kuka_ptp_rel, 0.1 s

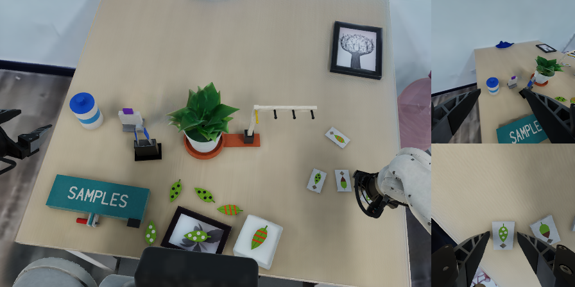R joints -31 -15 4 -94 -43 -32 49, 394 -401 16, 16 -7 -98, 43 90 0, 50. L joints 129 -42 -152 -120 -39 53 -48, 356 415 285, 77 -29 -57, -34 -94 1, 80. Camera 20 -25 988, 43 6 -90, 13 -99 0

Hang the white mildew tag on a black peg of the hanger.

R: PTP_REL {A1 -0.08, A2 -0.01, A3 -0.05, A4 0.06, A5 -0.12, A6 0.05, A7 -0.17}
R: GRIP(50.0)
